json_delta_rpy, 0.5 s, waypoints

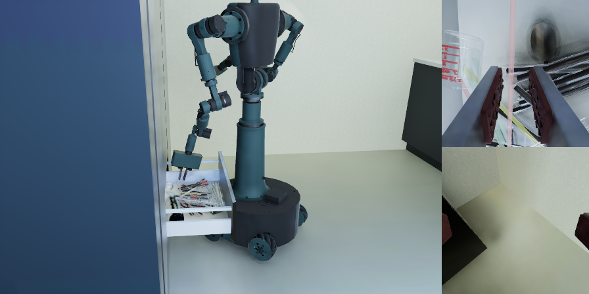R 668 -418 459, 81 -3 -59, -4 -100 1, 86. L 290 317 67, 19 18 -96, -61 -75 -26, 17. Base. Camera -980 1770 943, 54 -77 -34, -82 -57 0

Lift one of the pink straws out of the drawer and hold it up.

{"right": {"position": {"x": 0.0, "y": -0.2, "z": 0.2}, "rotation": {"roll": 0.0, "pitch": -0.1, "yaw": 0.0}}, "left": {"position": {"x": 9.9, "y": 6.6, "z": -22.0}, "rotation": {"roll": -0.5, "pitch": 1.3, "yaw": -1.9}, "grip": 0.19}}
